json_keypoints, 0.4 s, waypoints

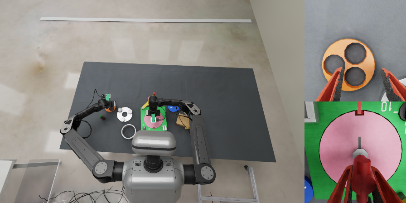R 386 9 111, -20 0 -98, -4 100 0, 22. L 498 389 59, 35 5 -94, 11 -99 -1, 50. Camera 78 5 1225, 37 1 -93, 3 -100 0
{"right": {"points": [409.8, 9.7, 228.8, 386.9, -11.9, 111.1, 385.3, 30.1, 111.2]}, "left": {"points": [456.8, 383.9, 171.6, 502.3, 354.6, 58.9, 494.3, 424.2, 59.4]}}

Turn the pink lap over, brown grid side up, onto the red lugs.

{"right": {"points": [409.0, -1.4, 227.8, 383.9, -4.5, 110.0, 389.0, 15.4, 110.2]}, "left": {"points": [456.7, 383.8, 171.6, 502.2, 354.3, 59.0, 494.3, 424.0, 59.4]}}
